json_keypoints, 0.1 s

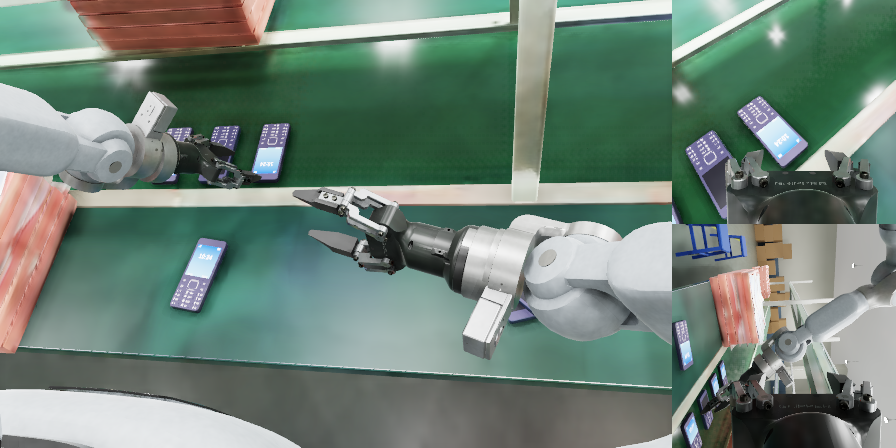R 360 -1 302, 28 96 1, 4 -2 100, 74. L 614 217 70, 50 -33 -80, -65 -76 -10, 75. Camera -2 -214 863, 51 26 -82, 14 -97 -22
{"right": {"points": [326.1, -116.1, 300.4, 357.7, 0.3, 254.8, 361.4, -1.9, 348.8]}, "left": {"points": [553.9, 256.5, 166.3, 583.9, 181.3, 65.9, 645.0, 253.0, 75.1]}}

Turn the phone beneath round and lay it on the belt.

{"right": {"points": [326.3, -116.1, 300.5, 357.8, 0.2, 254.5, 361.5, -1.9, 349.0]}, "left": {"points": [485.1, 278.3, 169.6, 488.0, 197.6, 68.9, 565.3, 252.6, 71.8]}}
